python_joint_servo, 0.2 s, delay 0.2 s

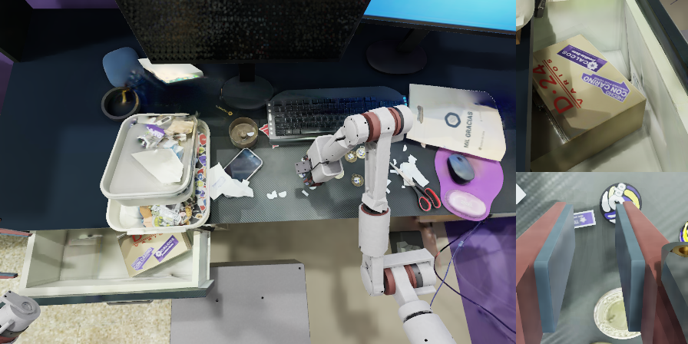R joints 140 -92 -99 -79 8 128 -85, 506 -218 37, 1 2 -100, 99 12 1, 18. L joints -106 -73 50 -96 -93 145 72, 327 449 118, -16 -91 -39, -98 17 -1, 78. Camera 347 -52 704, 25 -4 -97, -4 -100 3
right.servo_j([2.437, -1.605, -1.719, -1.387, 0.136, 2.230, -1.486])
right.gripper.move(0.018)
left.servo_j([-1.857, -1.268, 0.870, -1.667, -1.632, 2.534, 1.253])
left.gripper.move(0.078)

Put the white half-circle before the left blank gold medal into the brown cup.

right.servo_j([2.375, -1.571, -1.706, -1.487, 0.130, 2.286, -1.523])
right.gripper.move(0.019)
